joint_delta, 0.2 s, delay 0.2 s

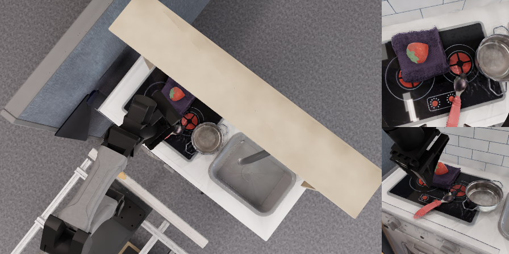R joints 11 72 50 -43 13 23, 250 28 91, 43 -15 -89, -25 -97 4, 50. Camera 255 -117 1251, 6 5 -100, 61 -80 -1

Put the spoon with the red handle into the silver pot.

R480465483463505569501
